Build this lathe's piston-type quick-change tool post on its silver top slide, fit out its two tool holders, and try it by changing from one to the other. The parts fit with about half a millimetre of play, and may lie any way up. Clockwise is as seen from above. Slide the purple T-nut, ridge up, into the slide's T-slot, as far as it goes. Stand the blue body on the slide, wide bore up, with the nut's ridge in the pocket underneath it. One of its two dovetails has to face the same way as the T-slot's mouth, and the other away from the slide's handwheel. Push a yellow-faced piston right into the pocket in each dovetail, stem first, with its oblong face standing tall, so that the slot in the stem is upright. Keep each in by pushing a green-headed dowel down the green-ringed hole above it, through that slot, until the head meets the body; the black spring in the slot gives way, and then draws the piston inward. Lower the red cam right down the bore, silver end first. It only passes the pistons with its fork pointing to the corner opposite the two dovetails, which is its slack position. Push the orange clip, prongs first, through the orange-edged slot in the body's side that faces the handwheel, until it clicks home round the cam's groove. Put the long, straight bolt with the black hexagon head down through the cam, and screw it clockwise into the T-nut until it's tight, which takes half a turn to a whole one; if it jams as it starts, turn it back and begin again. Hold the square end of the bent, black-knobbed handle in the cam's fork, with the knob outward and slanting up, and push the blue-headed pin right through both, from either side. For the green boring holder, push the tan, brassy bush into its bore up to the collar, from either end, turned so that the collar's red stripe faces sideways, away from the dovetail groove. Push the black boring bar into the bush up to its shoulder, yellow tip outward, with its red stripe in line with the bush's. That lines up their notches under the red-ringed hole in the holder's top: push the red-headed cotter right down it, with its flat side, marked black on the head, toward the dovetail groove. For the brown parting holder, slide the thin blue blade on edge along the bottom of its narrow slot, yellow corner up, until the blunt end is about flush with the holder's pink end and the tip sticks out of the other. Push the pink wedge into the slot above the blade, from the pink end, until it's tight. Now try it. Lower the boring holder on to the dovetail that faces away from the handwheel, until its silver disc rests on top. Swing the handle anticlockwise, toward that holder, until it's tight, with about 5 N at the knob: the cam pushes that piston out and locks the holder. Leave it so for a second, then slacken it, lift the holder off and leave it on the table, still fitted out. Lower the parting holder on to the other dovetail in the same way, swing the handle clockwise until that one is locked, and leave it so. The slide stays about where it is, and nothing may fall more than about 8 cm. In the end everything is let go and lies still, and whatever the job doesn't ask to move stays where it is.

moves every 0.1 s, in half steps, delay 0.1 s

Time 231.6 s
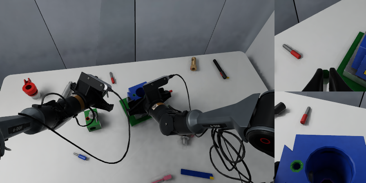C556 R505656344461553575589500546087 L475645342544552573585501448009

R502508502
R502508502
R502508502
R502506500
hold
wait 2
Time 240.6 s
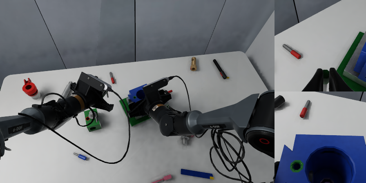C556 R506658343462555574589499546087 L475645342544552573585501448009

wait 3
R502502502
R501502504
R499500506
R499500506
R499500508
R501502506
R501506504
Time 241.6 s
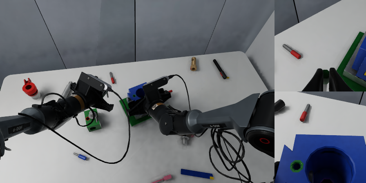C556 R506657344462554575589500546087 L475645342544552573585501448009

R500508500
R500508500
R500508498
R500508498
R500510498
R500508498
R500508498
R500506498
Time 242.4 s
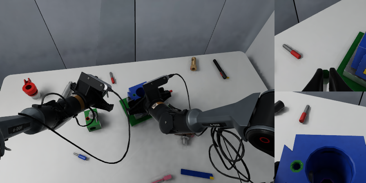C556 R506657344462554575589500546087 L475645342544552573585501448009

R500504500
hold
hold
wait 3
R500506498498502498490
R503510496
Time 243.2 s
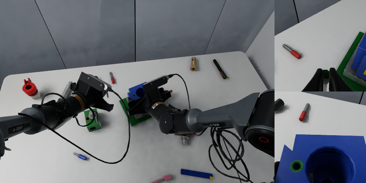C556 R506657344462555574589499546087 L475645342544552573585501448009

R503512496
R503514496
R504512497
R504512497
R505514495496502499490
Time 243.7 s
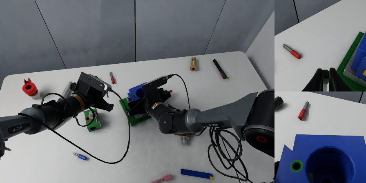C556 R506658345462555574589498546087 L475645342544552573585501448009

R505516493
R505516493
R505516493
R505516493
R505516493
R505516495
R507516495
R505514495
R505514495
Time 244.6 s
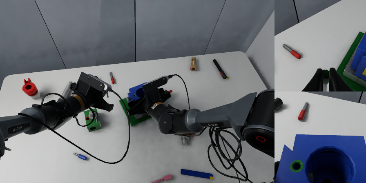C556 R506658345462555575589499545087 L475645342544552573585501448009

R505514495
R505512495
R505512495
R504512497
R503512496
R503510496
R503510496
R503510496
R503510496
R503510496
R503508496
R503508496
R503508496
R501508496
R501508496
R503508496
R503506496
R503506496
R502506498
R500506498
R500504498
R500504498
R500504498
R500504498
hold
R500498498
R499494496
R498494498
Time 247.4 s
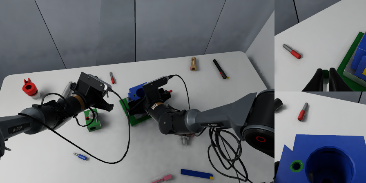C556 R506658345462555575589499545087 L475645342544552573585501448009

R498494498
R500494498
R500496498
R500494498
R498494498
R500496498
R500496500
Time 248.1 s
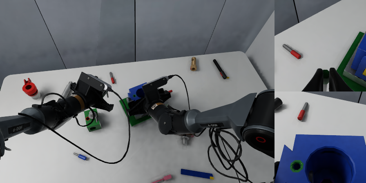C556 R506658344463555575589499545087 L475645342544552573585501448009

R498496500
R498496500
R498496500
hold
hold
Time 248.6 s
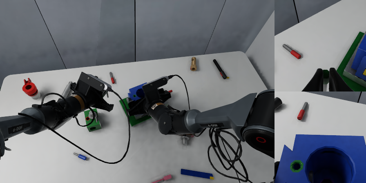C556 R506658344463555575589499545087 L475645342544552573585501448009

R500500500
R500502500
R500504502
R500506502
R500508500
R500510500
R500510500500498500490
R498512498
R498512498
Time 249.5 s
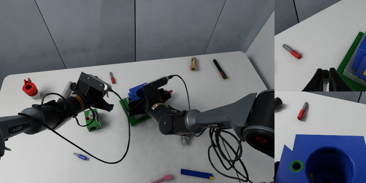C556 R506658344463555575589499545087 L475645342544552573585501448009

R500512500
R500512500
R500512500
R500512500
R500512500
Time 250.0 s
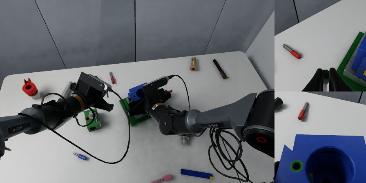C556 R506658344462555575589499546087 L475645342544552573585501448009

R500512500
R500512500
R500512500
R500512500
R500512500
R500512500
R500512500
R498504500
R498494502
R498496502
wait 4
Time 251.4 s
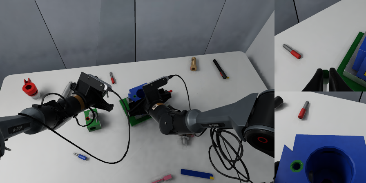C556 R506658344462555574589498546087 L475645342544552573585501448009

R498498502502502502490
R498498502505502505490
R497500504501504504490
R497502506497504504490
R496506503502502500490
R494506501506500497490
R496504499510500501490
R498506500509500505490
